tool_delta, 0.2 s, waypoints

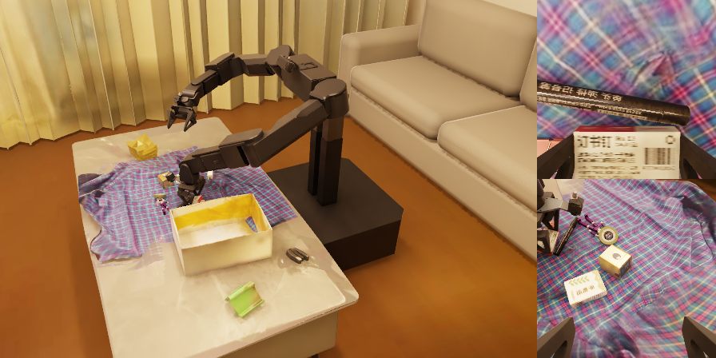R -393 1017 1882, -29 50 -81, -94 0 34, 76. L -301 1179 1578, -1 100 1, 34 0 94, 69. Base. Camera 1200, 0 56 83, 100 0 0

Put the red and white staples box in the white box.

R500500500500500500501 L499500495500500500494 B500500500
